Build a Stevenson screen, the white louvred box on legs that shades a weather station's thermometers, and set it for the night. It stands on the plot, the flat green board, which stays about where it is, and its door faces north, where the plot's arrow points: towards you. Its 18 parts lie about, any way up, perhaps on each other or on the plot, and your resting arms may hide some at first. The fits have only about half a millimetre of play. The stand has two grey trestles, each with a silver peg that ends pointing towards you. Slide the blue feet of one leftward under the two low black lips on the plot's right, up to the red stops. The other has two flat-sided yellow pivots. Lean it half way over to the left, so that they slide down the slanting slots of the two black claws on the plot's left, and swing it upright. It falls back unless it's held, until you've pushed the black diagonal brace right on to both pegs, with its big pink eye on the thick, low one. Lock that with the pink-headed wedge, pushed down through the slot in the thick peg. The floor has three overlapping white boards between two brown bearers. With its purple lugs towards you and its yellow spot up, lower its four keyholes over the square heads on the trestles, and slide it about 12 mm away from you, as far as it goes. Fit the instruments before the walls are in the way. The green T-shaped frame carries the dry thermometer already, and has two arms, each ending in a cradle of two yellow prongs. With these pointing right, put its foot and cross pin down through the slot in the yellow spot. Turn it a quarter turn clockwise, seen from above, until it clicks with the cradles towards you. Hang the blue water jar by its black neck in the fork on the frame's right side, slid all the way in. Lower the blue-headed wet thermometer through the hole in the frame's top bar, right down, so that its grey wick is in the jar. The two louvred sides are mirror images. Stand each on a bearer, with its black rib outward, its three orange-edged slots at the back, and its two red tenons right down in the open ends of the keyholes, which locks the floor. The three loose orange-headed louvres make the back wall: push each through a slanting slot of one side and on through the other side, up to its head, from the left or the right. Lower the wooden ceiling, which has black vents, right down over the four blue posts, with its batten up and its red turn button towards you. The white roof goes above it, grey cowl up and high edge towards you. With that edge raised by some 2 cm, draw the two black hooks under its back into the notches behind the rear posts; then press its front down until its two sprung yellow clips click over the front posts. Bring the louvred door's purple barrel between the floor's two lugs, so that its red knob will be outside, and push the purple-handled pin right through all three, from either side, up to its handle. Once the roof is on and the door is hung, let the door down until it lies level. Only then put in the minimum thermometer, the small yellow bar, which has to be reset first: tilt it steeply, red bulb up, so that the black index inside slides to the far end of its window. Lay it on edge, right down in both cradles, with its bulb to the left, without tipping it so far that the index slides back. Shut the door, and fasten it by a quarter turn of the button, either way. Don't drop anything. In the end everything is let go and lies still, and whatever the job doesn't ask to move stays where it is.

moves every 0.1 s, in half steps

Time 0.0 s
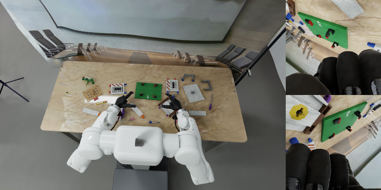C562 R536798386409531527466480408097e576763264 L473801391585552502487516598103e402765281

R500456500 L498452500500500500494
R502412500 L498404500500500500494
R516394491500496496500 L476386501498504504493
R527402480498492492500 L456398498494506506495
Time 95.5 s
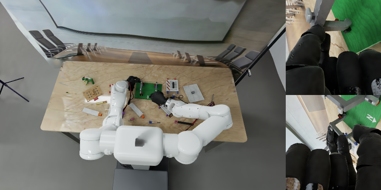C562 R518797404473585544575548454020e600720330 L489805447598502522484576563000e448761333

R546502455487524517500
R540508464489518513500
R536508462491518513500
R546506457489524517500
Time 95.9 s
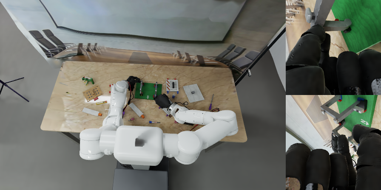C562 R527798397471586543562551440020e605719322 L489805447598502522484576563000e448761333

R536508462489518511500
R536508462491518511500
R546510457489524517500
R540514462489518513500
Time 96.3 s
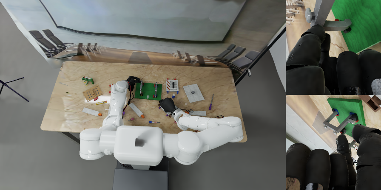C562 R535800389469586541547551428020e609719313 L489805447598502522484576563000e448761333

R536514464491518513500
R546514459489524515500
R538516462489518511500
R536514464491518513500
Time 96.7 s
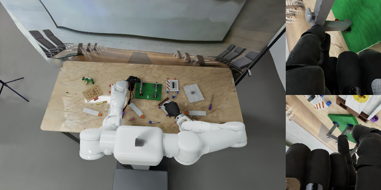C562 R543802382467586539532549419020e612719307 L489805447598502522484576563000e448761333

R546518459489524517500
R540518462491520511500
R538516462491518511500
R544518460489522517500
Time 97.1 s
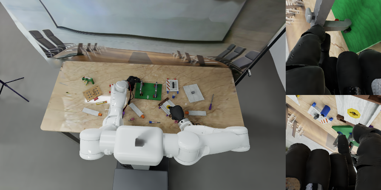C562 R552805374464585539514546412020e613718301 L489805447598502522484576563000e448761333

R540518466491520513500
R538518464491518511505
R546518457489522515505
R540518464491520511500
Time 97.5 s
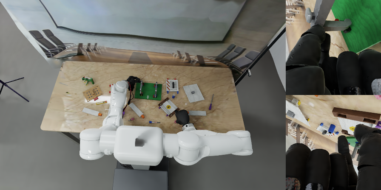C562 R561809367462584538496540408023e614717296 L489805447598502522484576563000e448761333

R536516466491518511500
R538516464491520513500
R538516464491518511500
R519510479494510506500
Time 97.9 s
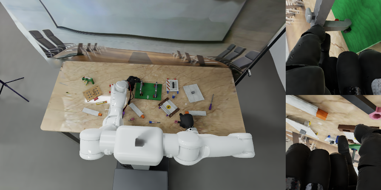C562 R568812360460584538481533407024e615716293 L489805447598502522484576563000e448761333

R517506485496508506500
R519508483496510506500
R523510483496510504500
R517508485496508504500
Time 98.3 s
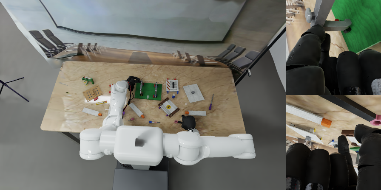C562 R572813358459583538474530408024e615715292 L489805447598502522484576563000e448761333

R515506489496506504500
R513504489496506504500
R514504491498506502500
R511504489498504502500
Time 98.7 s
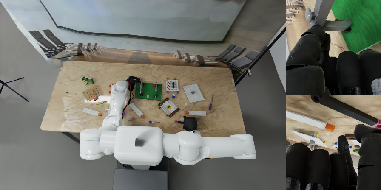C562 R574814356458583538470527409024e615715291 L489805447598502522484576563000e448761333

R511504489498504504500
R510504493
R504504496
hold
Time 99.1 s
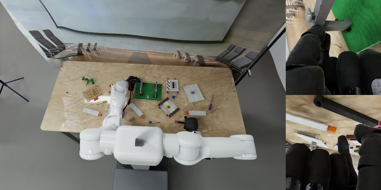C562 R575814355458582538468526409024e615715291 L489805447598502522484576563000e448761333

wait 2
R514526505
R525550513500496502500
R523546511
R518534507
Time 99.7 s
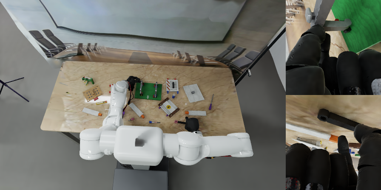C562 R579822357457582538469526408024e614719294 L489805447598502522484576563000e448761333

R504520504
R498510504
R492504504500500502490
R490502507500500502490
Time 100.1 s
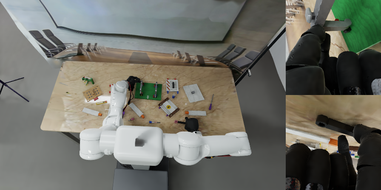C562 R579824357456582538470526408022e613721295 L489805447598502522484576563000e448761333

R492502504500500500481
R498500502500500500486
R500500502500500500494
R500500502500500500494
R500500500500500500494
R500484500
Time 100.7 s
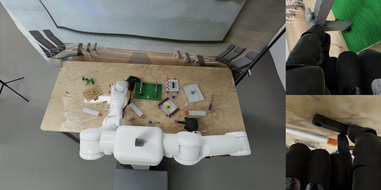C562 R578824357456582537470526408011e613721295 L489805447598502522484576563000e448761333

R500466502
R502454504
R502454504
R500472502
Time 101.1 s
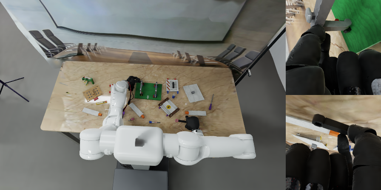C562 R578816358456582537470526408011e615715291 L489805447598502522484576563000e448761333

R500490502
hold
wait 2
R487492511499488488494
R471484518501478476494
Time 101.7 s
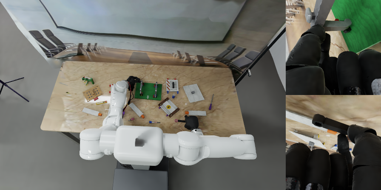C562 R577816358458584535475526407011e615714291 L489805447598502522484576563000e448761333

R465476526503476476494
R465478524501474476494
R467478524501474474494
R465478524501476474494
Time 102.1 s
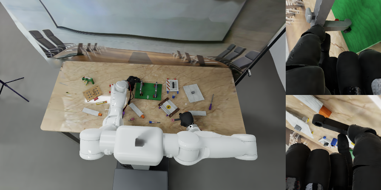C562 R569812362469591528499529404011e615712290 L489805447598502522484576563000e448761333

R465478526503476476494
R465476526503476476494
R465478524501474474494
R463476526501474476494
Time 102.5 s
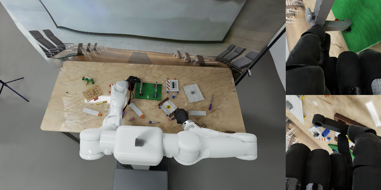C562 R561808367484596523526526407011e615711291 L489805447598502522484576563000e448761333

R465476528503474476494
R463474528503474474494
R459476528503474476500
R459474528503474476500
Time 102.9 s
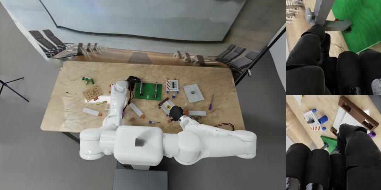C562 R554804371499598521548519414000e615711294 L489805447598502522484576563000e448761333

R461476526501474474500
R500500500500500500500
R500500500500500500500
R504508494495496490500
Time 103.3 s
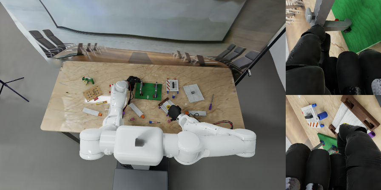C562 R553804372505598520554514417000e615711295 L489805447598502522484576563000e448761333

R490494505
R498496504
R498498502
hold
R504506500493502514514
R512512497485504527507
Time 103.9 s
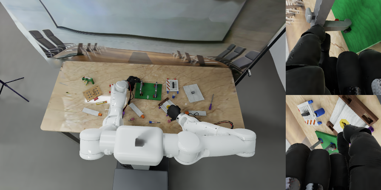C562 R552804372498599516553515417004e615711295 L489805447598502522484576563000e448761333

R524514501486506529505
R522514501486506531500
R522516499484506531505
R524518497484506529505
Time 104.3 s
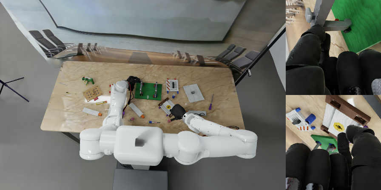C562 R554807371477597506547517413007e615710294 L489805447598502522484576563000e448761333

R524518497484508529506
R522520497484508531505
R520520495484506531506
R520522493484506531505
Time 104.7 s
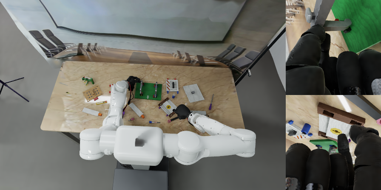C562 R559810371453588496538516409015e615712295 L489805447598502522484576563000e448761333

R514516495491502517500
R512516495491502513505
R508512496489504521505
R512516495489504519500
